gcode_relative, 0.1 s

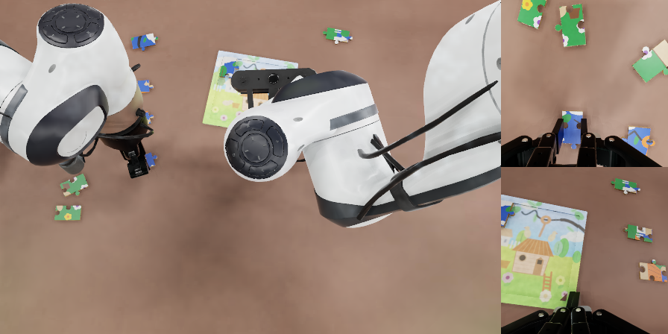R 361 -86 19, 44 -15 -88, -1 -99 16, 0. L 299 160 16, -8 -2 -100, 93 37 -8, 23. Camera -4 -24 866, 33 0 -94, 3 -100 1

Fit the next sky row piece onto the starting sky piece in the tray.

T2 G91 G1 X0.2 Y0.4 Z3.9 A0.0 B0.0 C0.0 S15.8
